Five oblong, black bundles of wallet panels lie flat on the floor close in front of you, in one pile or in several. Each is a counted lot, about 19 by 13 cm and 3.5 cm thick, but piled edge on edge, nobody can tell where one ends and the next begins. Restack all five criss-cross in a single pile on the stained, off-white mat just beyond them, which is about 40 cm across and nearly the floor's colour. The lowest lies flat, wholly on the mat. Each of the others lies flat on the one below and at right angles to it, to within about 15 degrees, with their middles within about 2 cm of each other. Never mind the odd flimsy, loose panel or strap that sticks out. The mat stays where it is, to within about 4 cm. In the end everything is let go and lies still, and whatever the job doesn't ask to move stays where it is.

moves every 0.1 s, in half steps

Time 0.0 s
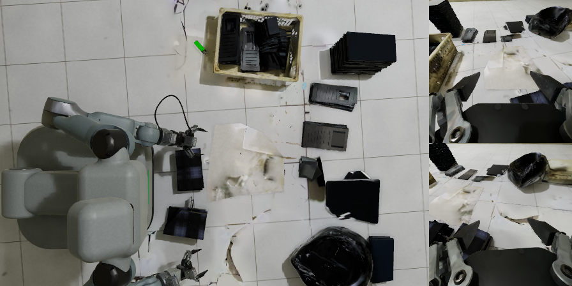C592 R497949111577561521527499404102e364854083 L498945246583554487485499401102e353872273

R498502502500496500460 L498502492500504500460
R494504504498494502460 L496504486502508502460
R490508502498490502460 L490510472504516502460
R484512506498484504478 L488512462504520502460e516496542
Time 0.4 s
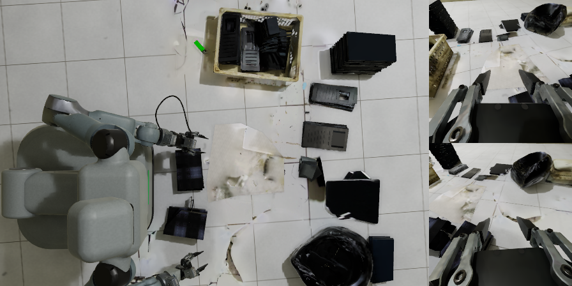C592 R495949113575562525532499405058e365853081 L496946242581555482478501403055e354871276

R480516504494480504490 L484518450506528504460e524498550
R478516506494476504500 L482520440506532504460
R474518508494474504500 L480522434506536506467
R474520504494474506500 L478524432508538506480
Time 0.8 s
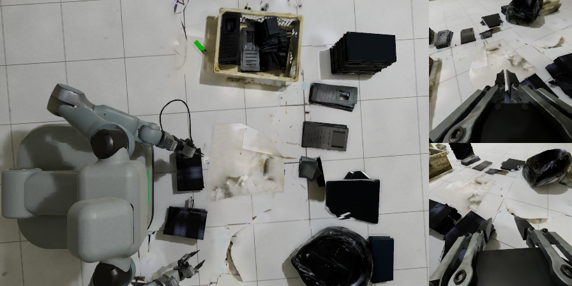C592 R492952114569564534546497411052e369849076 L493949232574559468459503409006e359871285

R482514502496484504500 L488514460506522502495
R484514502496484504500 L486514458504522502500
R476518510496476504500 L480522442506532506500
R484514504496482504500 L488514460504522504500
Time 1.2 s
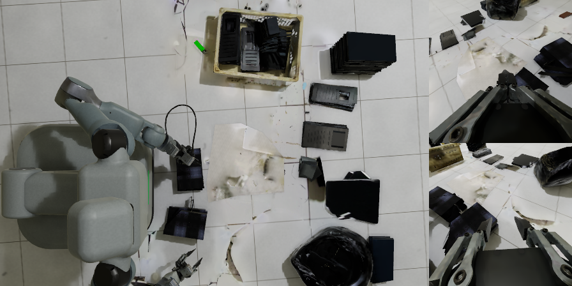C592 R487955116561567542560496420052e374846071 L490953220564562455440505420000e366874292

R482514504496484504500 L490512460504522502500
R476516510494476504500 L480520444508532504500
R484512506496484504500 L488514460506522502500
R484512506496484504500 L488512458504524502500
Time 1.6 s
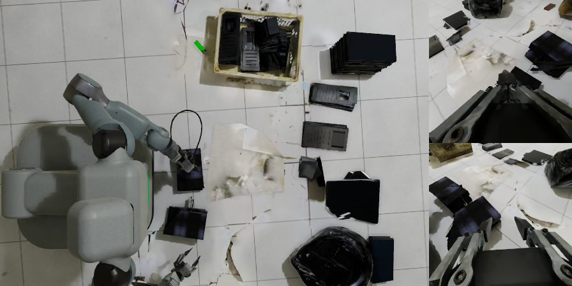C592 R484957117554570547569495428052e378845068 L487956211555565447427506432000e374877296

R476516510496476504500 L480522444506532504500
R484512506498482502500 L492514462504522502500
R484514504496484504500 L488514458504522504500
R476518510496476506500 L480522444508532506500
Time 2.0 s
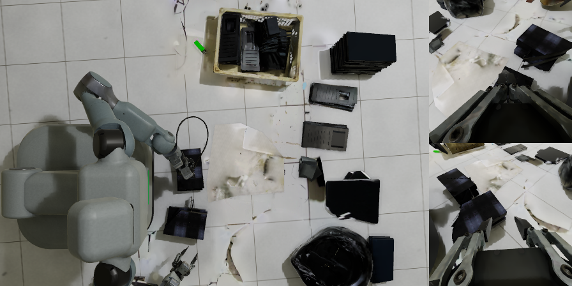C592 R480960119545572553579496439052e383844065 L484959202542569441415506448000e383881298

R486512506496484504500 L490512458506522502500
R486512504496484502500 L492512460504522502500
R476518510496476504500 L480522446506532504500
R484512504496484504500 L492514462506522502500
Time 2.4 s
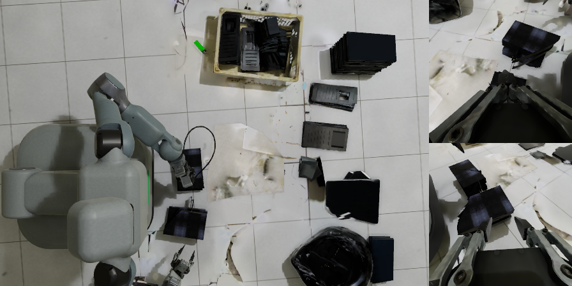C592 R477963120536575556587496450052e388843063 L481962192529572437407506464000e394887298

R486512504496484504500 L490514460506522502500
R476516510496476504500 L480520444506532504500
R486512506496482502500 L490512456504522502500
R486512504496484502500 L492514458504522502500
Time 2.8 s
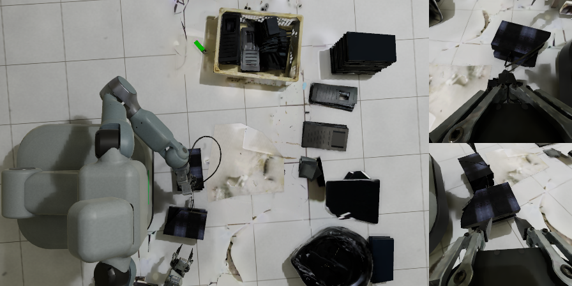C592 R473965122527577558592496462052e393843061 L478965184516575436402505481000e405892295

R478514508496478504500 L482520450506530504500
R484512506498484504500 L492512460504522502500e542526468
R490510504498486502500 L494512468504518502500e532522468
R486510504496486502500 L488514466504518504500
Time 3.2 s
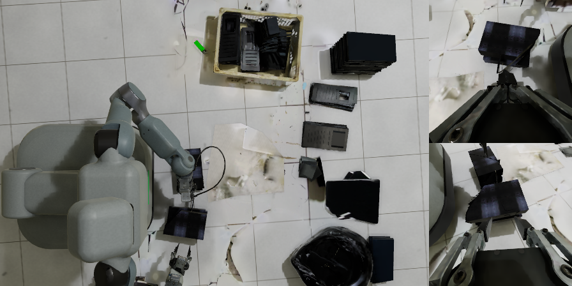C592 R470968123518579559596498473052e396845060 L476968175504577436400503497000e413896290

R488508504496486502500 L494510466504518502500
R492506504498492502500 L496508480502512500500
R494504504500494502500 L496508486502508500500
R492506502498492502500 L494508484502508502500e510512478
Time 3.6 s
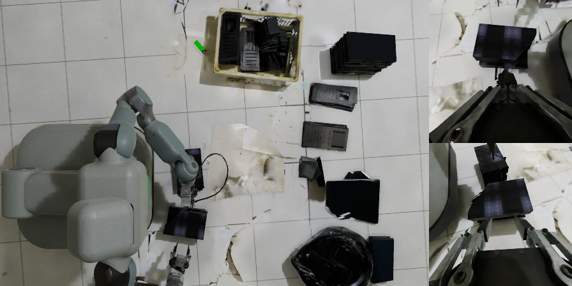C592 R468969124513580559598499479052e398845060 L474969171498578438400502506000e419898287

R494506502498492502500 L494504482502510502500e510512474
R494504502 L498504484502508502500
R496504500500496500500 L502504490
R492504502498494502500 L498504488502506500500
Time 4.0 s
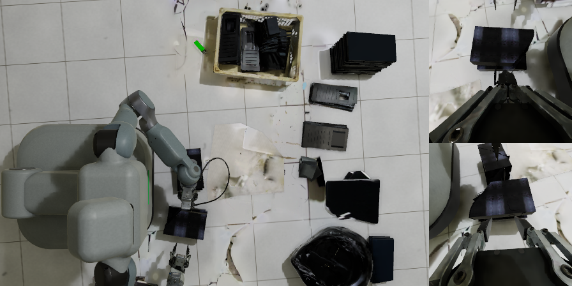C592 R467969124511580559599499483052e398846060 L474970168494579439401501511000e421900283

R494504502498494502500 L494506488502508500500
R496504502 L498504488500506500500e502508482
L498502494e494506486
R496502502
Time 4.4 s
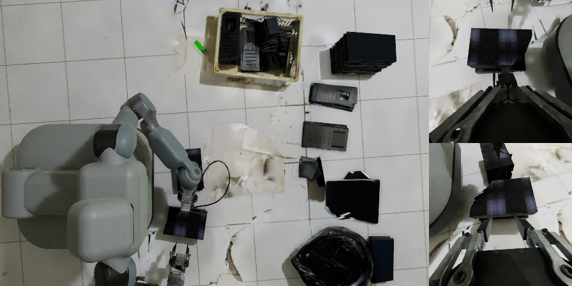C592 R467970124509581558599499485052e399847060 L473971166492579439401500514000e422901281

hold
hold
R502508500 L506508498
R506514500 L510514496500502500500
R512524498500504500500 L518526494500504500500
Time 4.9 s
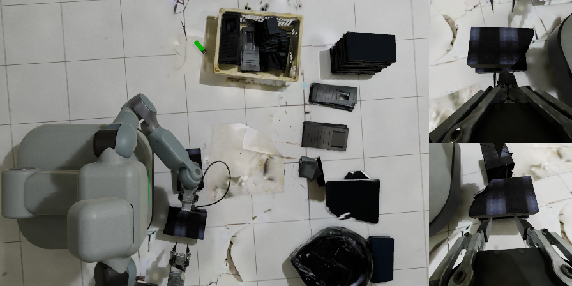C592 R467971124509581558599500485052e399849061 L474972166491579439401500515000e422901280

R516530498 L522532490500504500500
R514534500500504500500 L516536492
R514534500 L510538492502504500500
R508536504 L504538492
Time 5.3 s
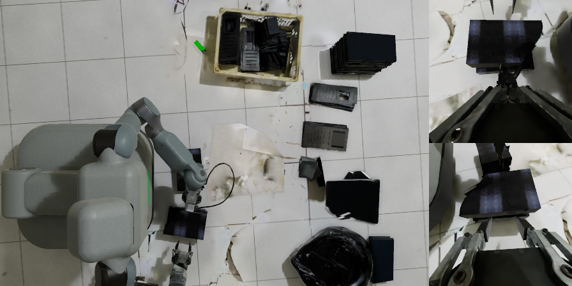C592 R470978125510581558599500483052e398857065 L477979164490579440402500517000e426903276

R506538506 L502538490e500508476
R506524518 L496526482e496508476
R506512528 L492514472
R506496534504500498500 L490496468496500502500
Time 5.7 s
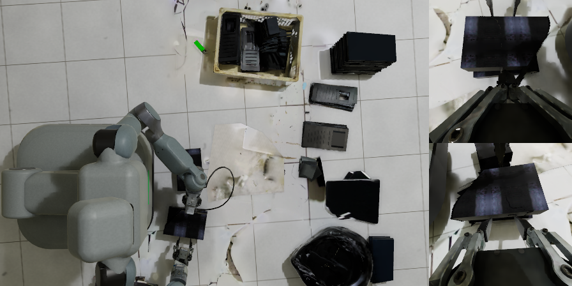C592 R470983128510581558599500483052e398862067 L477983160490579440402500518000e426904272

R506486538508500498500 L484488468494502502500
R506474536510500498500 L486474472492504502500
R506462538510500496500 L484460468492504502500
R508446538510500496500 L484444470492504502500
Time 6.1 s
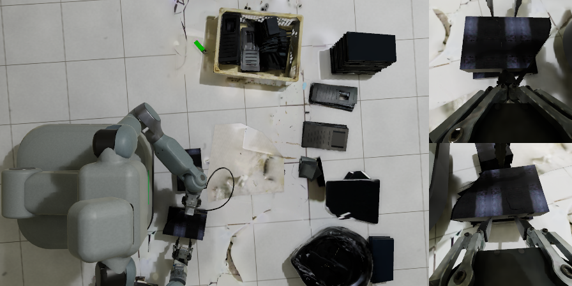C592 R470981128510581558598500483052e398861067 L476981160489579440402500518000e426904272

R510436536510500496500 L486434470492504500500e510496510
R512436536508498496500 L488436472492504500500e510496510
R508442534508498496500 L482440472492504500500
R506458536508498496500 L482456472492504502500
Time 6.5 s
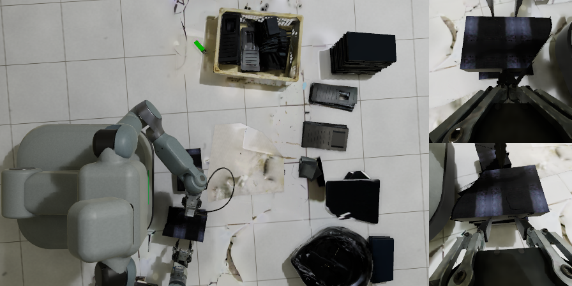C592 R470973128510581558598500483052e398855064 L477974160490579440402500517000e428903274

R506472534508498496500 L482470472492504502500
R508478536510500496500 L482478472492504502500
R508478534510500496500 L484478472492504502500
R508478534510498496500 L484478472492504502500
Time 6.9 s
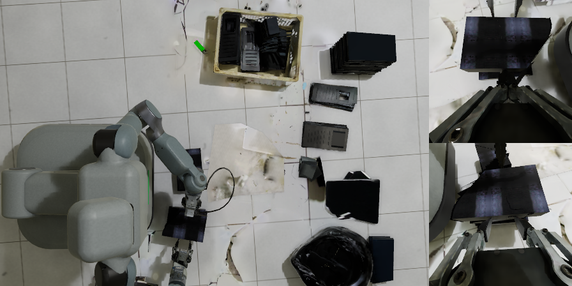C592 R470973128510581558598500482052e398854063 L477973160489579440402500518000e428903274

R508478534510498496500 L484478472492504502500
R510478534510498496500 L484478472492504502500
R508480534508500496500 L482480472492504502500
R508480534508500496500 L484480472492504502500
R508480536510498496500 L482480472492504502500
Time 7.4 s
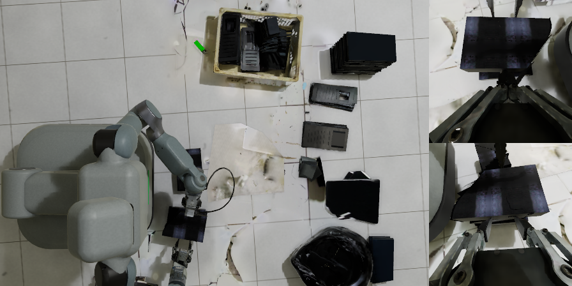C592 R470973128510581558598500482052e398854063 L477973160489579440402500518000e428903274

R508478534510498496500 L482480472492504502500
R508478534510498496500 L482480472492504502500
R508480534508498496500 L482480472492504502500
R508480534508500496500 L482480472492504502500
R514480542510500496500 L490480478492506500500
R520480550510502496500 L498480486494508498500
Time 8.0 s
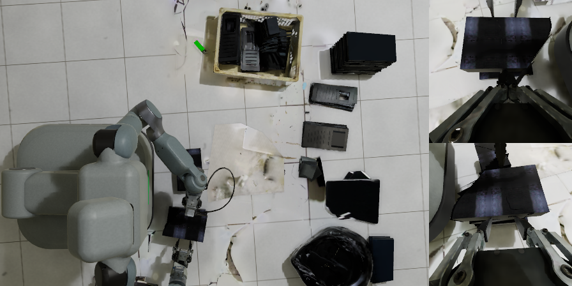C592 R470973128510581558598500482052e398854063 L477973160489579440402500518000e428903274

R532480562510506496500 L512482498496510496500
R538480570510508496500 L518484506496512494500
R548478582512508494500 L530486516498514492500
R553476590512510494500 L536488522500516492500
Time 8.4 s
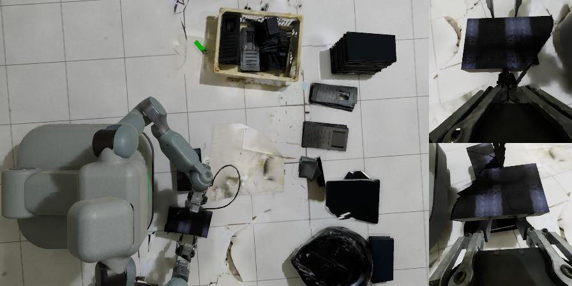C592 R476974136514580558597501475052e398861067 L486973167490581443403505525000e434901278

R544474574510506494500 L522488508498512496500
R544474574512506494500 L520490508498512494500
R550476582512508494500 L526490514498516492500
R554474586512510494500 L532490518498516492500
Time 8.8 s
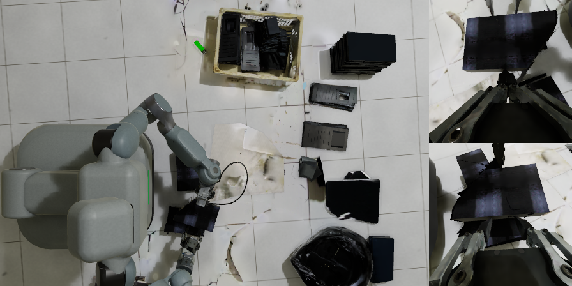C592 R483974145518579558595501468052e398868071 L495973175491584446406511531000e440898281

R556472586510510494500 L532492518498516492500
R557472590510510492500 L534494520498516492500
R559472590512510492500 L534494520498514492500
R559470588512510492500 L534494518498514492500
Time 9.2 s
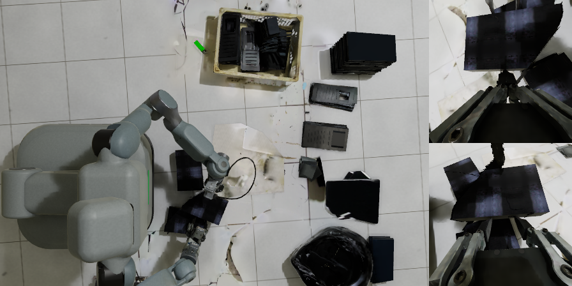C592 R492975155524579557592501460052e400877077 L506974184494586449409517539000e445895284

R561470590512510492500 L534494518498516492500
R560470586512510492500 L532494516498516492500
R562470586512510492500 L532496516498516492500
R561470588510510492500 L532496516496516492500
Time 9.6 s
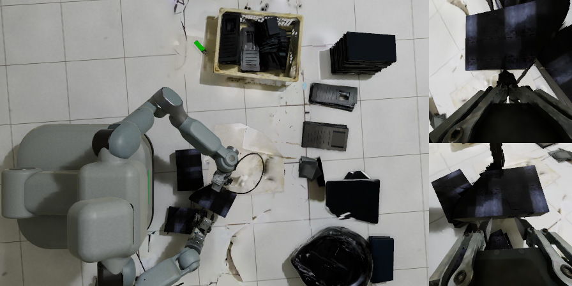C592 R500975165530578555588500452052e402885085 L517974193497588452414522547000e450892286

R560470586510510492500 L528498514496514492500
R562470584510510492500 L528500514496514492500
R564472584510510492500 L530500514496516492500
R564470584510510492500 L530500514496514492500
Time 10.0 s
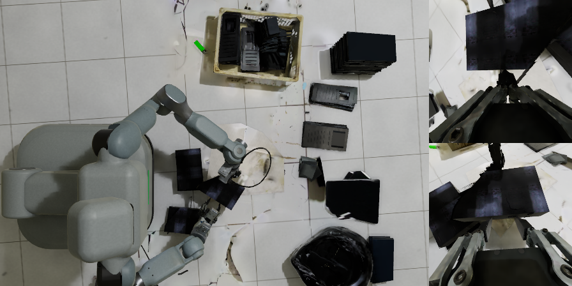C592 R509976176535577553583500445052e406893095 L528975203501589454420528553000e454889288

R564478582510510492500 L528510512496514492500
R564486582510510490500 L528520510494514492500
R562488578510510490500 L524524508494514494500
R558494576510508492500 L520534508496514496500
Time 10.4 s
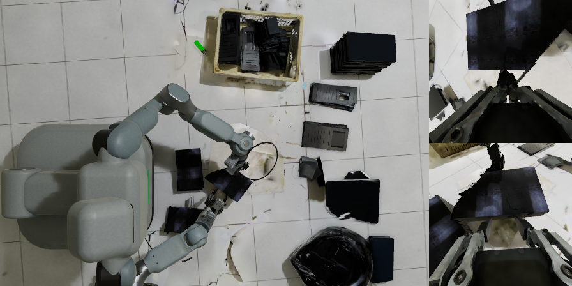C592 R517980187541576551579500438052e410900105 L539978211505589454426534558000e458887289

R562500574510508492500 L520540506496514494500
R560502570508508492500 L516540502496512494500
R558504570508508492500 L514542502496512496500
R562506570508508490500 L518546500494514496500
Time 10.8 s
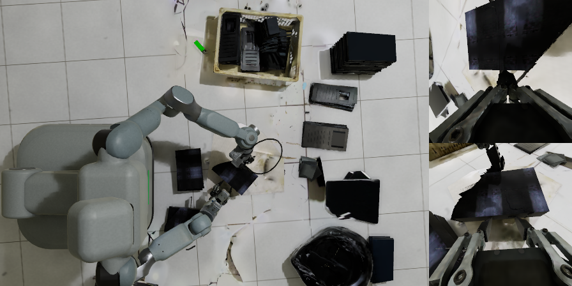C592 R524987195544575549574500433052e414904116 L548986218508588454432539562000e462885286

R552494556508506490500 L504536490494510498500
R544494550508504492500 L496538486496508500500
R546502548508504492500e542506522 L496544482494510498500
R544502544508502492500e544504514 L492544480494508500500
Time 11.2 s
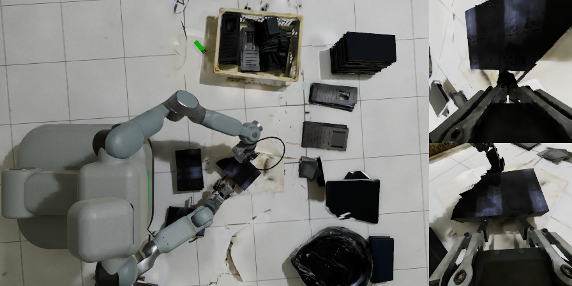C592 R528994200547574548571500430052e419906122 L553993222511588454435541564000e467885282

R538496538506500492500 L482540478496508504500
R534488532506500492500 L478530470496508504500e520496478
R532482532508500490500 L478524470494508504500e518494484
R530478528508500490500e526498494 L478516472496506502500
